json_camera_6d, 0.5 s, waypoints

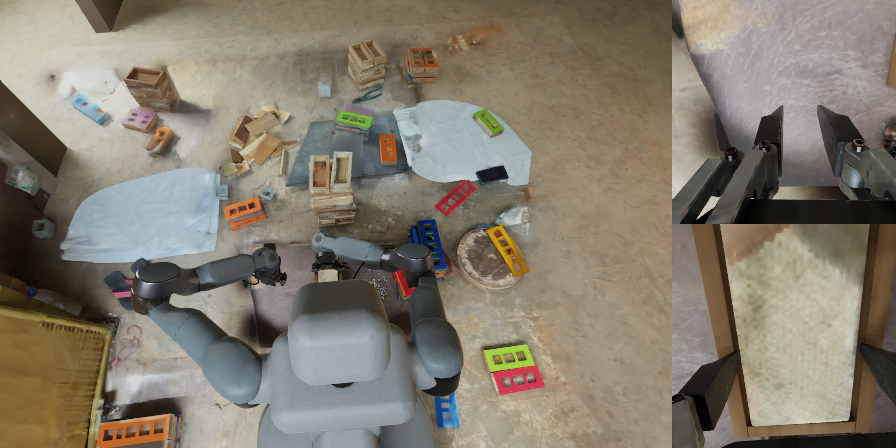R -34 216 1554, 3 49 87, 100 -4 -2, 90. L -231 246 1457, 2 41 91, 100 -3 0, 26. Camera 1587, -2 -49 -87
{"right": {"position": [-0.034, 0.216, 1.554], "rotation": [-0.024, -0.871, 0.491, 0.999, -0.036, -0.015], "gripper": 0.090}, "left": {"position": [-0.231, 0.246, 1.457], "rotation": [-0.022, -0.910, 0.415, 1.000, -0.026, -0.005], "gripper": 0.026}}

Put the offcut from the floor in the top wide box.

{"right": {"position": [-0.035, 0.172, 1.511], "rotation": [-0.024, -0.870, 0.492, 0.999, -0.035, -0.014], "gripper": 0.087}, "left": {"position": [-0.232, 0.246, 1.457], "rotation": [-0.023, -0.909, 0.415, 1.000, -0.027, -0.004], "gripper": 0.026}}
